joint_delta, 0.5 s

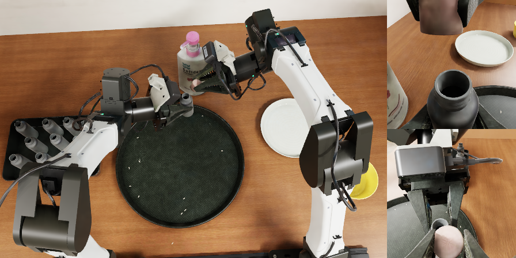R joints 13 125 112 -65 -69 -74, 406 0 226, -12 93 -34, 99 11 -4, 23. L joints -10 104 59 5 59 35, 390 34 158, 24 -92 -32, -97 -26 2, 30. Camera 24 20 891, 37 0 -93, -5 -100 -2

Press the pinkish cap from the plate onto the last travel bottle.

R523489458570487580477 L500500500500499500470
